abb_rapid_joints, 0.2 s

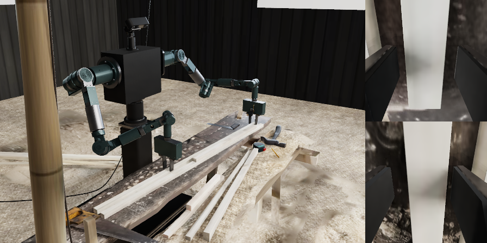R joints -63 78 48 -101 29 112 -36, 360 -169 25, 0 0 -100, 99 -11 0, 39. L joints -103 -49 94 -83 -41 95 97, 452 703 24, 1 -1 -100, -100 9 -1, 39. Camera 1331 -1483 870, -52 78 -34, 83 56 0
T_ROB_R: MoveAbsJ [-63.1,77.6,47.6,-101.5,28.7,112.0,-36.2], vmax, fine, tool0;
T_ROB_R: g_MoveTo 39.2;
T_ROB_L: MoveAbsJ [-103.5,-48.9,94.1,-83.0,-41.4,95.0,96.9], vmax, fine, tool0;
T_ROB_L: g_MoveTo 38.7;

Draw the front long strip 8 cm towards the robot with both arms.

T_ROB_R: MoveAbsJ [-63.3,77.5,47.2,-101.4,28.3,111.5,-36.3], vmax, fine, tool0;
T_ROB_R: g_MoveTo 38.4;
T_ROB_L: MoveAbsJ [-103.2,-48.9,94.1,-82.9,-41.3,94.5,97.3], vmax, fine, tool0;
T_ROB_L: g_MoveTo 38.9;
